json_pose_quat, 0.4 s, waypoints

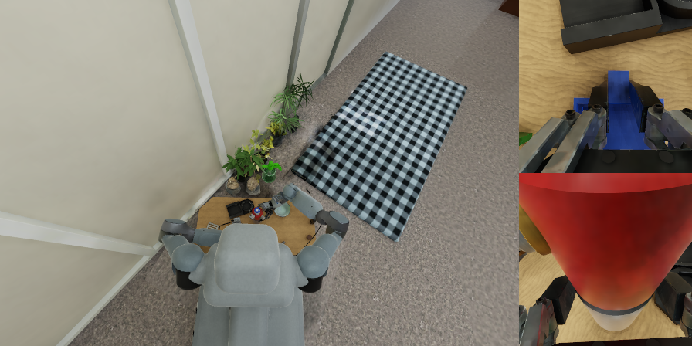R 324 -16 174, -41 70 -58, 86 50 0, 70. L 294 109 82, 50 10 -86, 18 -98 0, 20. Camera -4 -20 1557, 42 -1 -91, 2 -100 2
{"right": {"position": [0.324, -0.016, 0.174], "rotation": [0.396, -0.443, -0.772, -0.227], "gripper": 0.070}, "left": {"position": [0.294, 0.109, 0.082], "rotation": [0.026, -0.961, -0.088, -0.260], "gripper": 0.020}}

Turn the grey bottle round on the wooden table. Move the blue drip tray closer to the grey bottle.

{"right": {"position": [0.323, -0.017, 0.164], "rotation": [0.395, -0.444, -0.772, -0.225], "gripper": 0.029}, "left": {"position": [0.292, 0.109, 0.073], "rotation": [0.028, -0.960, -0.092, -0.263], "gripper": 0.000}}
